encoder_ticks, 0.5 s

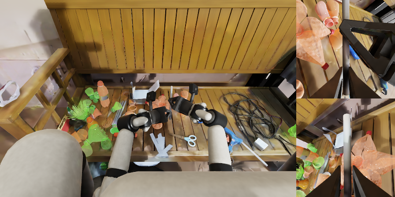R joints 21 -6 0 -119 24 52 -15, 560 -51 129, 76 54 -36, 19 -71 -67, 17. L joints 20 5 -12 -119 30 54 -13, 501 -33 110, 55 -72 -42, -34 -66 67, 9. Torso joints 278. Base. Camera 65 61 657, 70 0 -72, 0 -100 0
2284,1984,2051,690,2323,2640,1883,17,2272,2102,1913,691,2385,2664,1903,9,278,0,0,2048

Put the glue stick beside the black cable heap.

2284,1982,2050,690,2321,2639,1886,1,2272,2102,1913,691,2385,2663,1902,23,278,0,0,2048
